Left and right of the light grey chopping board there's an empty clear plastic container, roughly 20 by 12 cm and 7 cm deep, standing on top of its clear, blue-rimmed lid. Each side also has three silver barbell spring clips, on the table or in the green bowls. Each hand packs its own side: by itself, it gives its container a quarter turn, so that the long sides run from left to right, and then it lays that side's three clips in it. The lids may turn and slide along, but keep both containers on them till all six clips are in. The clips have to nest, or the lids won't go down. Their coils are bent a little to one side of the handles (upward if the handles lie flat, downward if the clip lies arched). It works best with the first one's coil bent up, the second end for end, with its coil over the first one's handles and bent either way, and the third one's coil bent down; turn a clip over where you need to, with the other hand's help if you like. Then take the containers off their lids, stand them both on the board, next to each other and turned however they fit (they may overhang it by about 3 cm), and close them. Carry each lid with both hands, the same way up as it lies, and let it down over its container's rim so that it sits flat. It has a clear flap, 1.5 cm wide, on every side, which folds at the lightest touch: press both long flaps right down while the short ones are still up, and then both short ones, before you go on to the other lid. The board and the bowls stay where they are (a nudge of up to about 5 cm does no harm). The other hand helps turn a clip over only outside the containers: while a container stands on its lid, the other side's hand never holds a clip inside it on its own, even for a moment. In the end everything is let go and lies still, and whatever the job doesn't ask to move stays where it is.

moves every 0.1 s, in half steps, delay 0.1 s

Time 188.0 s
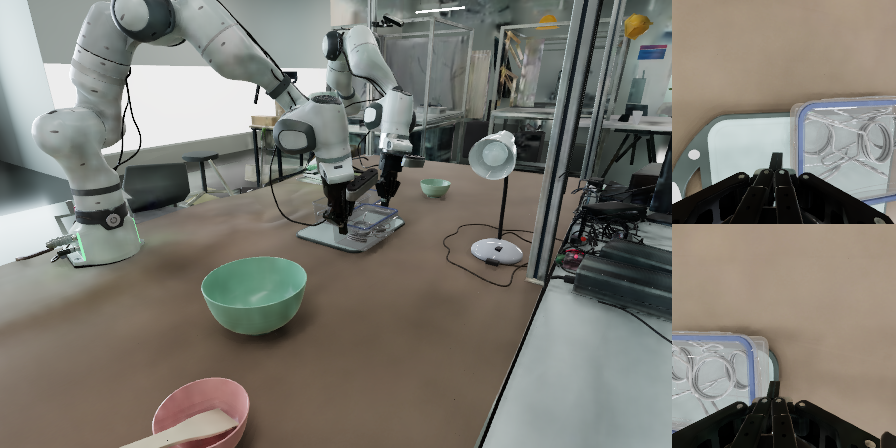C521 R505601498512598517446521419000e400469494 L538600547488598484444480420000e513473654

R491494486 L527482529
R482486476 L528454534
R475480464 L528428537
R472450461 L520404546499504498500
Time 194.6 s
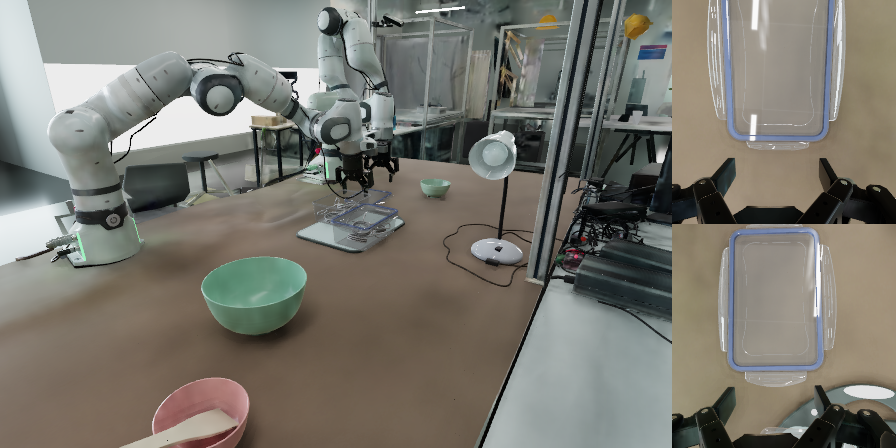C521 R517607604510598518587500451084e416507528 L546606654500600498413501549087e504448709

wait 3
R500510503 L498512501
R500520503 L498522501501502502500
R501530504 L498532501
R501538504 L498544501
R502542506 L499552498
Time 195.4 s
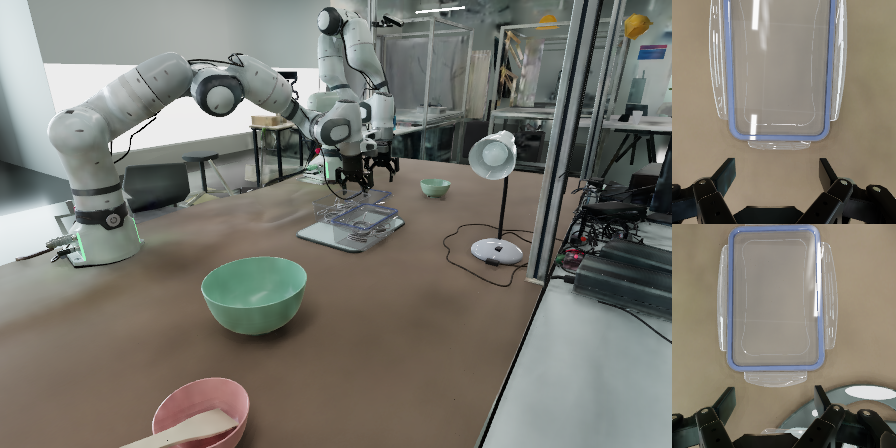C521 R517609604510598518587500451084e416508528 L546607654500600499413501549087e505448708

R504540507 L497558497
R505528506 L499550498
R506516508 L500540500
R508506506 L504530499
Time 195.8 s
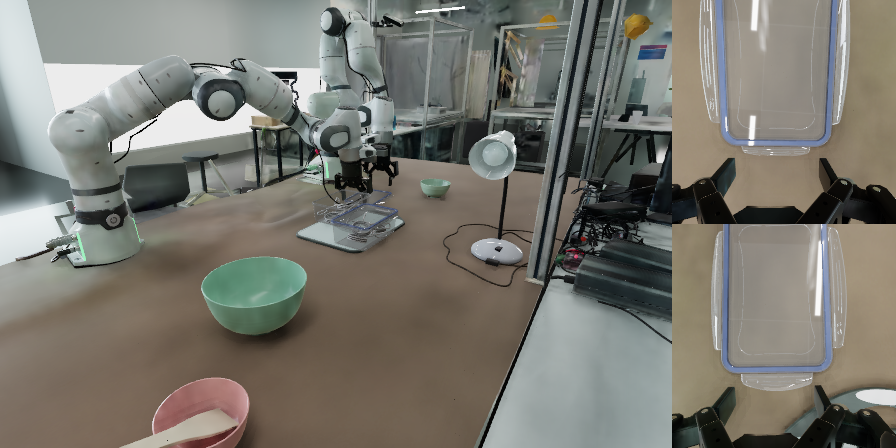C521 R516614604509598518587501450084e417509528 L545611654499600499413500549087e507449703

R511502507 L506522495
R511502507 L506520495
R509502505 L505520496
R508504506 L502520499
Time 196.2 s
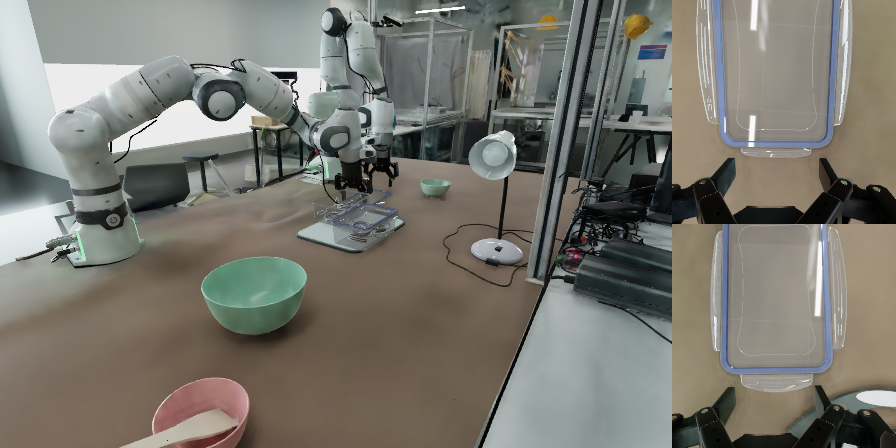C521 R517613605510598518587501450084e417510528 L546612653499600498413500550087e509449700

R505506503 L501518502
R503506503 L501512502
L501506502
hold
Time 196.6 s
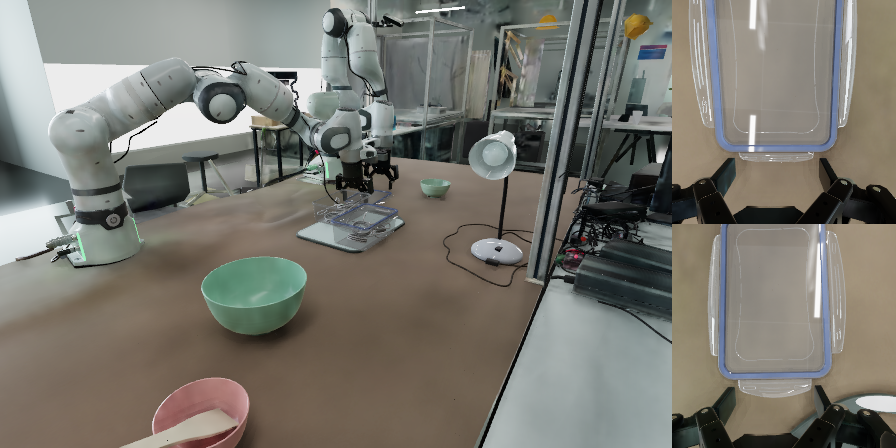C521 R518614605510598519587500450084e417512529 L546614654499600499414500550087e510450697

R497498497 L500496500
R497496497 L498494501
R497496497 L498494501
R497496497 L497494500
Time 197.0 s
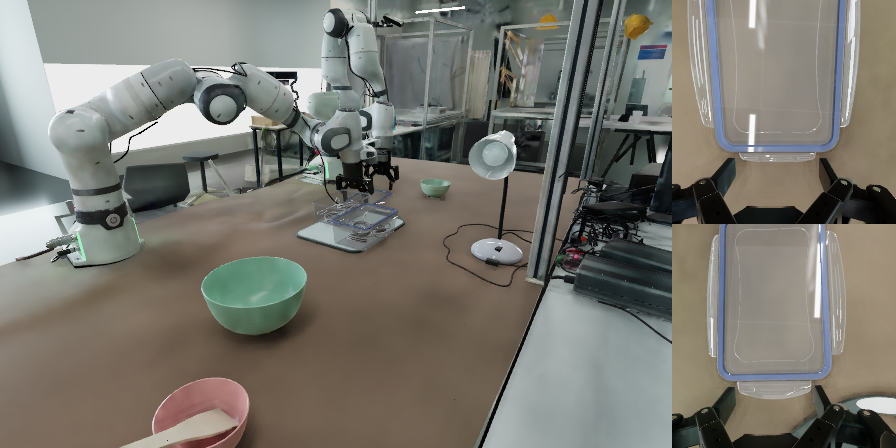C521 R518614605510598519587501450084e417512529 L546615654499600500413500550087e510450696

R497498497 L497494500
R497498497 L497494500
R497498497 L497494500
L497494500
R497502497 L497498500499502498500
R496506498 L497500500
R496510498 L496504498
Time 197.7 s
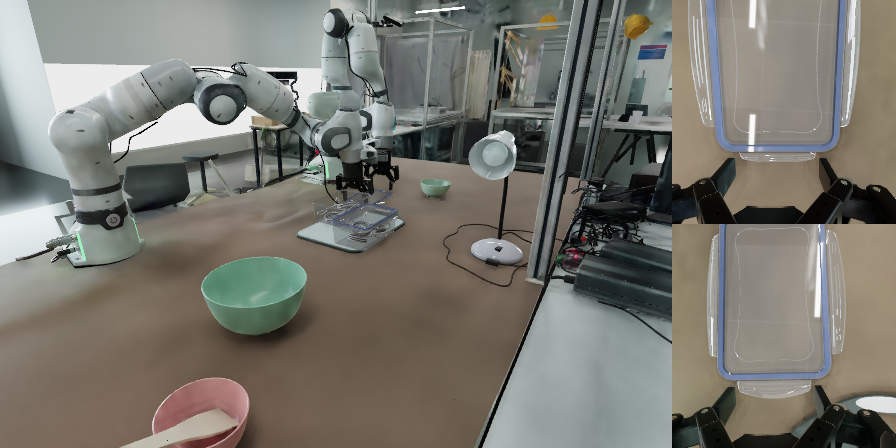C521 R518614605510598518587501450084e417512529 L546615653500600499413500550087e510450696

R496516498 L494508499
R496520498 L493512501
R496522498 L491516502
R496520498 L488518502
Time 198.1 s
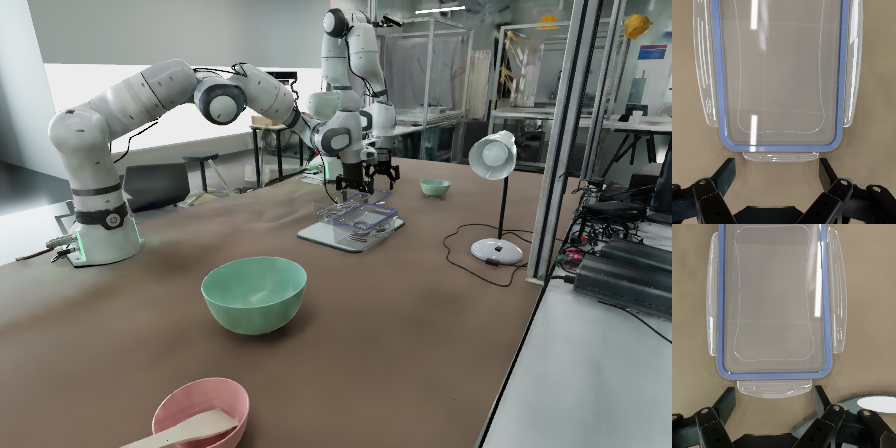C521 R517615605509598518587501450084e417512529 L547614653500600498414501550087e510450696

R497514500 L490518503
R500510500 L491518505
R501508502 L492518506
R501508502 L492518506
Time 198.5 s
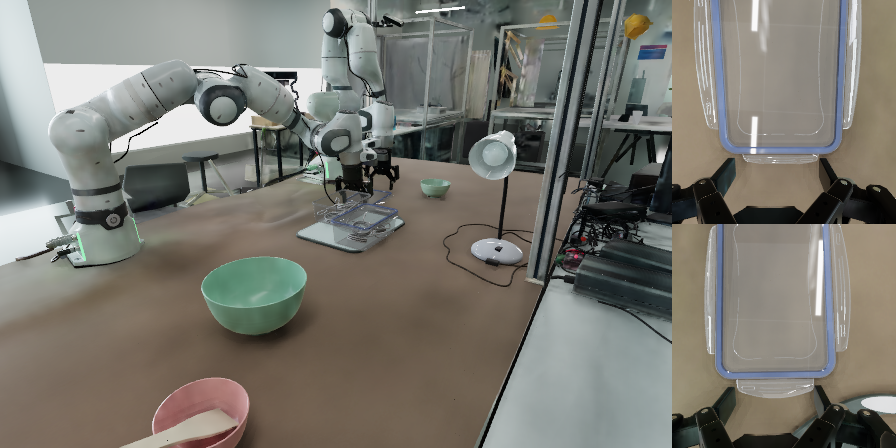C521 R517616605509598518587501450084e417513529 L547614653500600498414501550087e510450695

R501508502 L492518506
R501508502 L494516505
R501506502 L497512503
R503504500 L498506501
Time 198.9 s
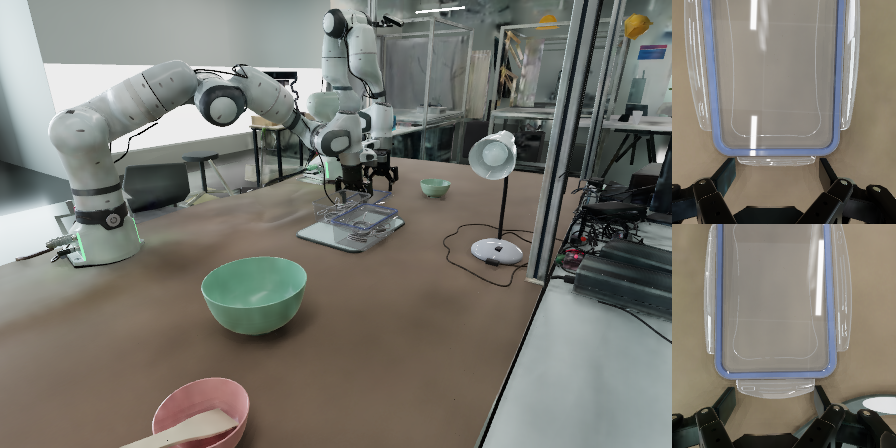C521 R517617605509598518587501450084e417513529 L545616654500600499414501551087e511451693

hold
L502498496
L503496495
L503496495
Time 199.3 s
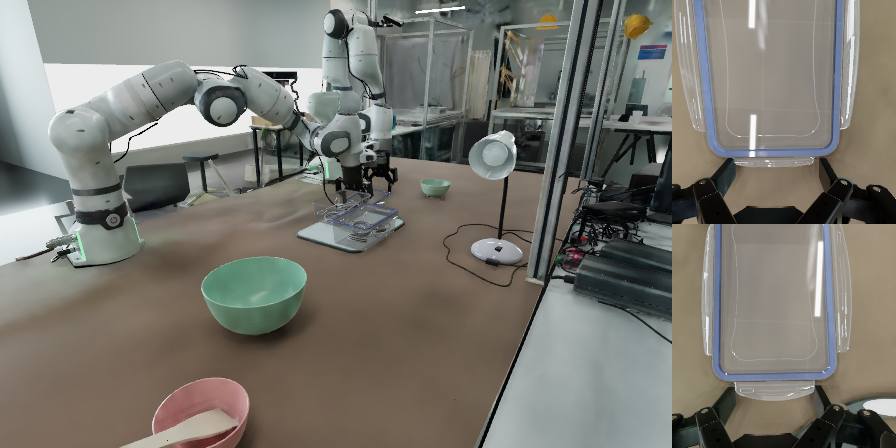C521 R517618605510598518587500450084e417513529 L545617654500600499414500551087e511451692

L503496495
L502496496
L502496496
hold
hold
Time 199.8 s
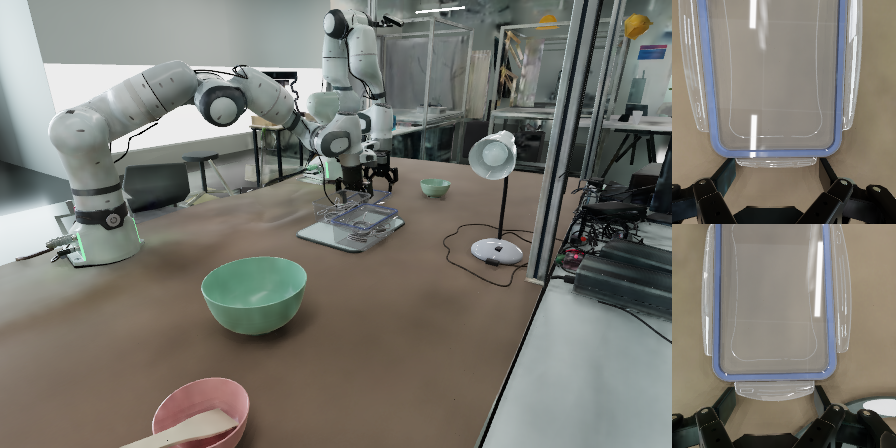C521 R517618605510598518587500450084e417513529 L546617653500600499414501551087e511451692

hold
hold
hold
R499498498500502500482 L498498501501500502478
R499498498500502500482 L497498503501500502478
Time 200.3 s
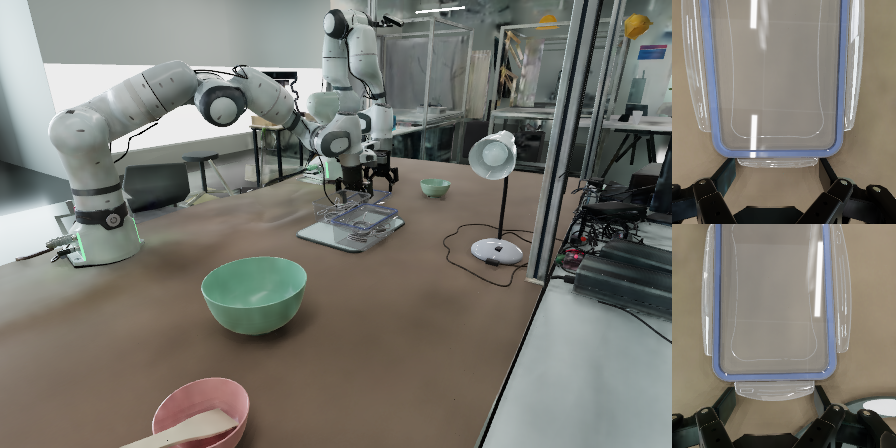C521 R517618605510598518587500450083e417513529 L546617653500600499414501551086e511451692

R499498498500502500483 L498498501501502502479
R497498503500502500487 L495496504501502502487
R497494503500502500468 L495492504501502502468
R497490503500502500468 L495488504501502502468
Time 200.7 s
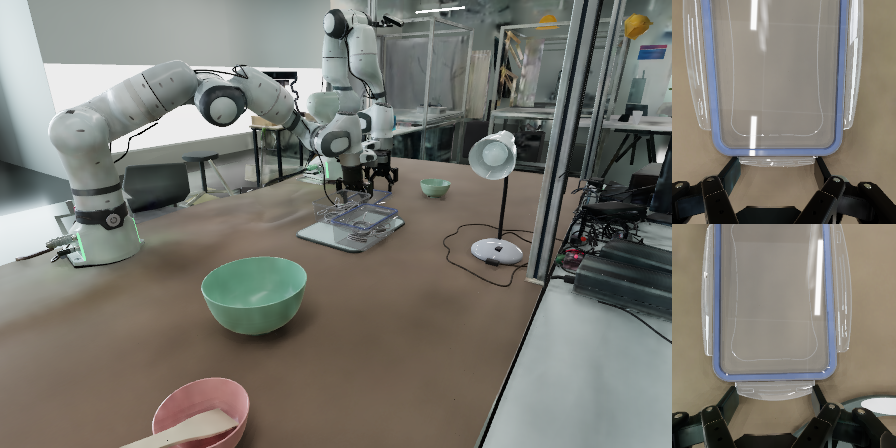C521 R518617605510598518587500450079e417513529 L546616653500600499414501550079e511451693

R497482503500502500460 L495480504501502502460
R500474503500500500460 L495472504501502502460
R500474503500500500460 L497472505500500503460
R503478503 L497476505
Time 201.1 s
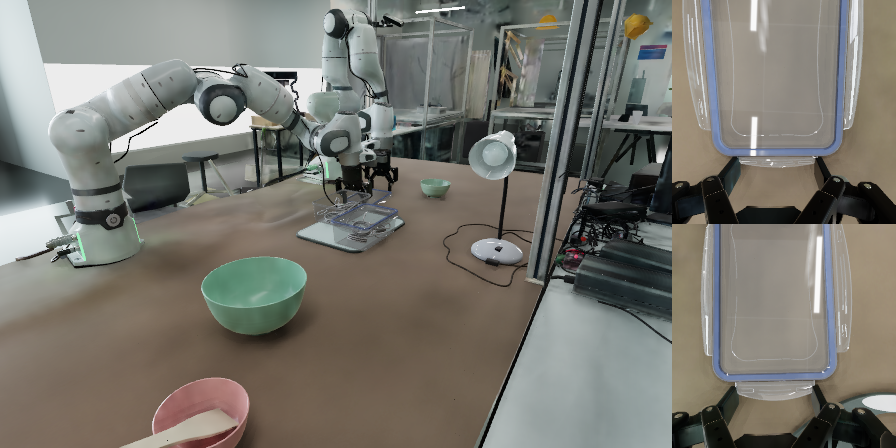C521 R517617604510598518586500449079e417512529 L546615653500600499414501551079e511451695

R501482504 L495482507
R502486506 L495488509
R501486507 L496490511
R501486507 L496492511
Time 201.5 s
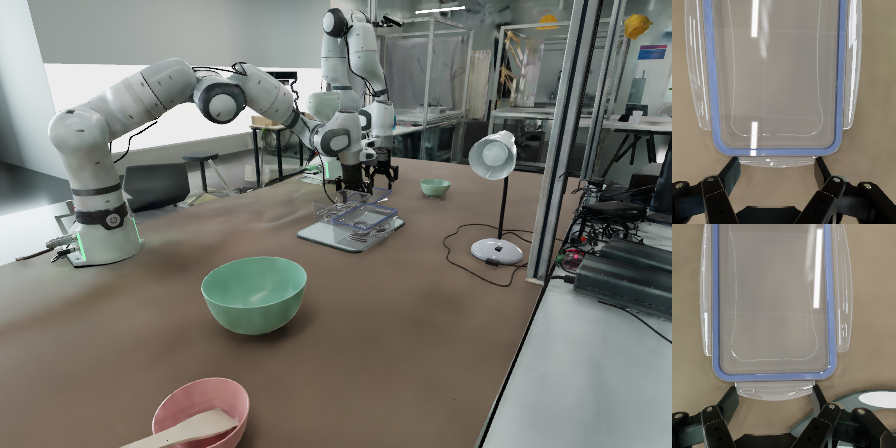C521 R517616604510598517586500449079e417511529 L546614652500600499414501551079e510450697

R501488507 L496492511
R499490506 L495494509
R498496504 L495496507
L494498505
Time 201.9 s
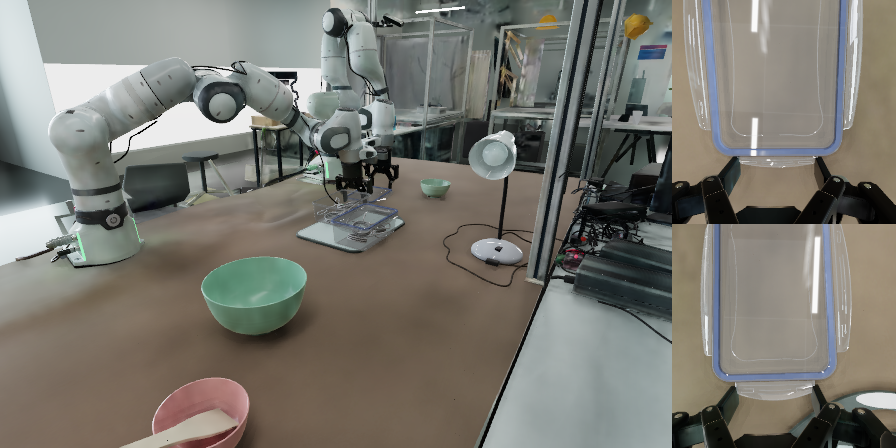C521 R517614605510598518586500449079e417511529 L546613653499600499414500551079e509450699

L497500503
hold
R502502496
R502502496
